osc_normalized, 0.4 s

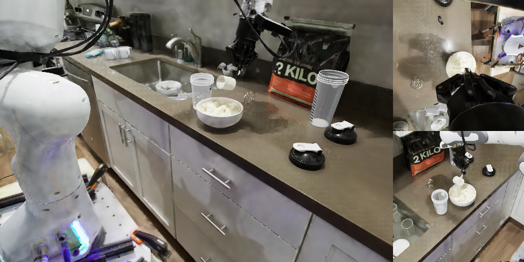R 577 18 186, -30 1 -95, -95 10 30, 3. Camera -20 -492 432, 56 66 -51, 76 -64 0

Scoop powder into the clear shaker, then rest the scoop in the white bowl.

[0.027, 0.191, 0.112, -0.007, -0.022, -0.438, 1.00]
